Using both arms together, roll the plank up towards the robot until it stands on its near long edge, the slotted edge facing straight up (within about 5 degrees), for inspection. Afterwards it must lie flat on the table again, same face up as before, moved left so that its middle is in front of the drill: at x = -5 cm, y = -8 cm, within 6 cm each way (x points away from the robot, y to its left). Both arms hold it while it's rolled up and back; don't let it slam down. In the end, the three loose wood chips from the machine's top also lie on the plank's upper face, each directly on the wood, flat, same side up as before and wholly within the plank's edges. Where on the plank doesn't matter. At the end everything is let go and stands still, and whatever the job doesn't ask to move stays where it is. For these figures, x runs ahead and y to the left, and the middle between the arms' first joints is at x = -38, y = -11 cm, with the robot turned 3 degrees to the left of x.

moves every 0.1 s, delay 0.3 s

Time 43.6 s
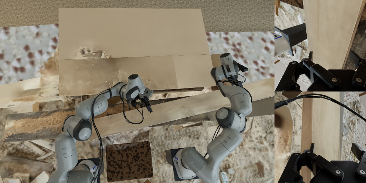C576 R704849348556562444516426434087e638767277 L526850306539577449482561577087e415757266

hold
hold
hold
hold
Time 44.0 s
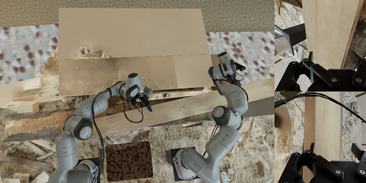C576 R704850349556560443515425435087e636771279 L526850307539576448482562576087e415759266

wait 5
R501513500 L499501500
R503526500499500500500
R505535500 L499502500
R505533501 L499502500499500499500
R502525502499501500500 L499503500
R501523501e493527505 L499503500
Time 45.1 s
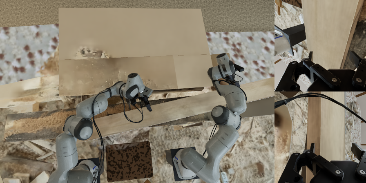C576 R704859348556559442515424437087e635776280 L525850307539576448482562576087e415759267

R500514496497500499500 L500502500
R501504491496500499500 L500502500
R502496490497500500500 L500502500
R501497492497500500500 L500503500
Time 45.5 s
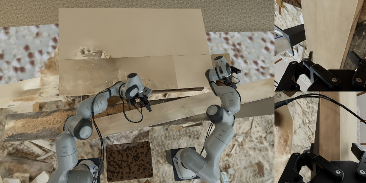C576 R705869348556557441514422439088e633785282 L525851307539575447482563576087e414759267

R500498494497500499500 L500503501
R500498496497500499500 L500503501499500500500
R500499500 L500503501
R499499501 L500503501
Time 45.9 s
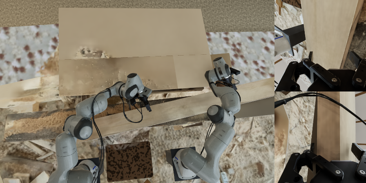C576 R705868344556554438514419442088e634786282 L524852307539575447482563576087e414760267

R500500502500500500489 L501503501
R499500502500500500489 L500503500
R500500501500500500460 L500503500
R501499499500500500460 L500503501
